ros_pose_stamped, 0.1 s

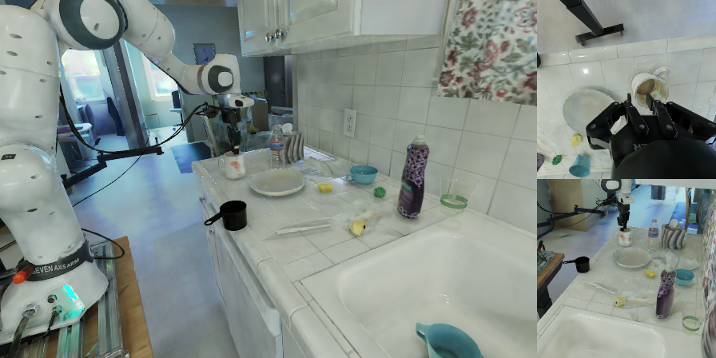R 579 243 336, -1 -1 -100, 22 97 -1, 37. Camera 165 -692 630, 47 79 -39, 84 -53 -6
pose: {position: {x: 0.5791, y: 0.2426, z: 0.3357}, orientation: {x: -0.113, y: -0.994, z: 0.004, w: 0.004}}
gripper: {position: 0.0373}

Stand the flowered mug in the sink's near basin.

pose: {position: {x: 0.5762, y: 0.2395, z: 0.3042}, orientation: {x: -0.114, y: -0.993, z: 0.004, w: 0.002}}
gripper: {position: 0.0376}
